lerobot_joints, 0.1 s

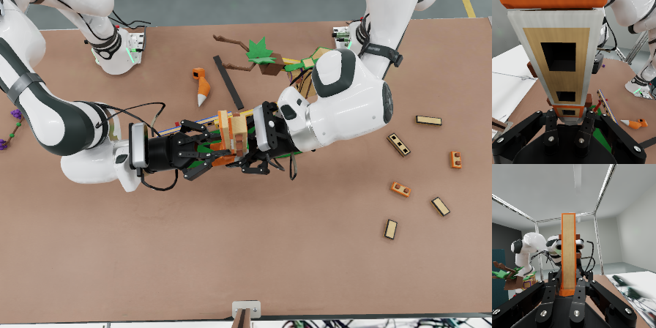R joints -20 40 57 -90 81 122 -115, 614 -23 479, -7 99 16, 99 9 -11, 31. L joints -32 25 -2 -83 -57 128 78, 604 -14 402, 1 -82 -58, -99 -9 10, 53. Camera 867 30 1046, -34 -1 -94, 2 100 -2
{"right_j1.pos": -20.0, "right_j2.pos": 40.3, "right_j3.pos": 57.2, "right_j4.pos": -89.7, "right_j5.pos": 80.6, "right_j6.pos": 122.3, "right_j7.pos": -115.1, "right_grip.pos": 35, "left_j1.pos": -31.6, "left_j2.pos": 25.1, "left_j3.pos": -1.8, "left_j4.pos": -82.7, "left_j5.pos": -57.2, "left_j6.pos": 127.7, "left_j7.pos": 78.4, "left_grip.pos": 59}

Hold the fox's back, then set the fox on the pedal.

{"right_j1.pos": -20.0, "right_j2.pos": 40.3, "right_j3.pos": 57.2, "right_j4.pos": -89.7, "right_j5.pos": 80.6, "right_j6.pos": 122.3, "right_j7.pos": -115.1, "right_grip.pos": 0, "left_j1.pos": -31.6, "left_j2.pos": 25.1, "left_j3.pos": -1.8, "left_j4.pos": -82.7, "left_j5.pos": -57.2, "left_j6.pos": 127.7, "left_j7.pos": 78.4, "left_grip.pos": 75}
